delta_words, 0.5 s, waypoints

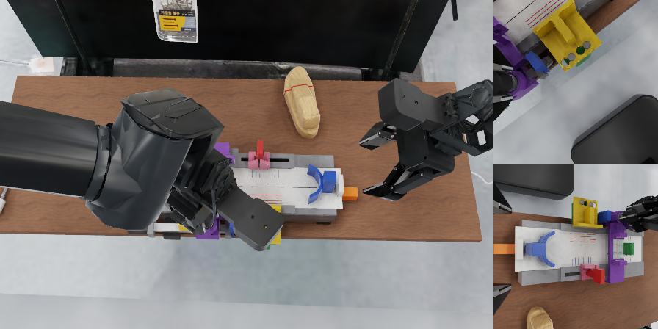R 181 719 331, -58 82 1, 2 -1 100, 71. L -64 758 271, 2 100 0, -62 1 -78, 24. Camera 936, 0 91 42, 100 0 0

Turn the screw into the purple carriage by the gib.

R right 0 tipaway 0 close 1 L left 8 down 2 cw 45 tipleft 1 close 24
